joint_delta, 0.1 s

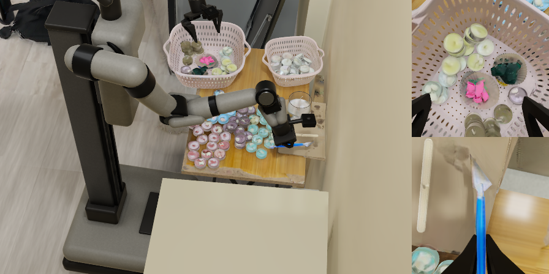R joints -7 -20 -14 -91 -32 85 -20, 586 -24 51, 35 11 -93, 27 -96 -1, 8. L joints -75 113 -108 -122 34 3 -29, 247 325 157, 34 -37 -86, -75 -67 -1, 89. Torso joints 622. Base. Camera 561 -1401 1782, -11 61 -78, 98 18 0

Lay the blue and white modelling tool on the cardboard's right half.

R448503497583510459471495 L500500500500500500500501 B500500500
